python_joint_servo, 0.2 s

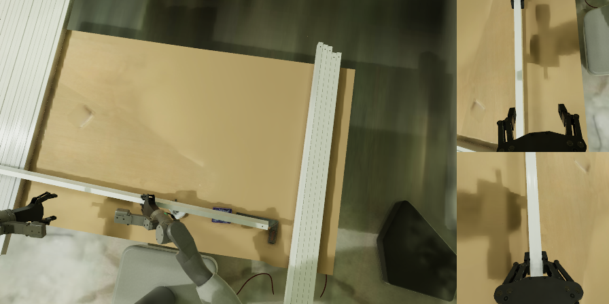R joints 22 22 -46 -99 -27 32 49, 417 56 87, 35 58 -73, 91 -2 42, 18. L joints -15 107 47 -116 -27 -11 -29, 339 325 169, 38 -47 -80, -91 -3 -42, 71. Camera 360 -260 1466, 20 4 -98, 18 -98 0
right.servo_j([0.380, 0.383, -0.803, -1.736, -0.471, 0.559, 0.862])
right.gripper.move(0.018)
left.servo_j([-0.255, 1.875, 0.817, -2.026, -0.475, -0.193, -0.506])
left.gripper.move(0.071)

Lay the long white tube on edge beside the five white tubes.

right.servo_j([0.339, 0.426, -0.764, -1.777, -0.459, 0.574, 0.847])
right.gripper.move(0.000)
left.servo_j([-0.267, 1.910, 0.825, -2.041, -0.492, -0.208, -0.506])
left.gripper.move(0.072)
